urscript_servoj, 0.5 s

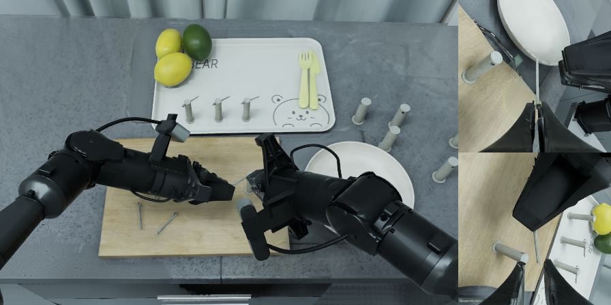R joints 44 81 -65 1 34 -82, 290 -20 138, 51 47 -72, 62 38 68, 13. L joints -15 92 -60 -71 63 53, 284 28 117, 4 -87 -50, -56 -43 71, 2. Camera 5 11 705, 51 2 -86, 3 -100 -1
servoj([0.7739, 1.4125, -1.1342, 0.0103, 0.5914, -1.4290]) # right
rq_move(221) # right
servoj([-0.2680, 1.5975, -1.0549, -1.2322, 1.0917, 0.9293]) # left
rq_move(251) # left

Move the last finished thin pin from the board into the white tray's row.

servoj([0.6157, 1.4499, -1.0435, 0.4762, 0.6354, -1.5543]) # right
rq_move(189) # right
servoj([-0.3164, 1.5139, -0.9830, -1.0912, 0.9100, 1.0046]) # left
rq_move(255) # left
